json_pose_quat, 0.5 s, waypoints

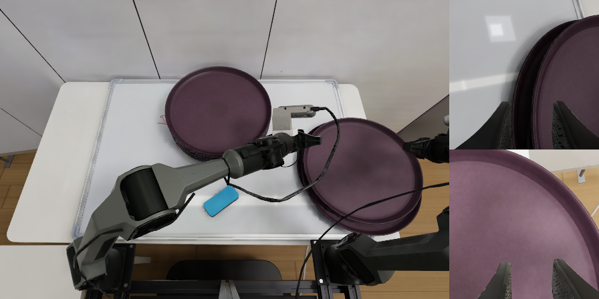R 281 -536 151, 51 8 -85, -8 -99 -14, 26. L 321 -211 147, 51 -52 -69, -24 -85 47, 24. Camera -1 -2 761, 42 -1 -91, -2 -100 0
{"right": {"position": [0.281, -0.536, 0.151], "rotation": [0.059, -0.961, 0.056, -0.264], "gripper": 0.026}, "left": {"position": [0.321, -0.211, 0.147], "rotation": [0.269, 0.917, -0.046, 0.290], "gripper": 0.024}}

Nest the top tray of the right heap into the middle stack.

{"right": {"position": [0.242, -0.599, 0.104], "rotation": [0.052, -0.964, 0.062, -0.255]}, "left": {"position": [0.307, -0.256, 0.087], "rotation": [0.287, 0.912, -0.051, 0.290], "gripper": 0.023}}
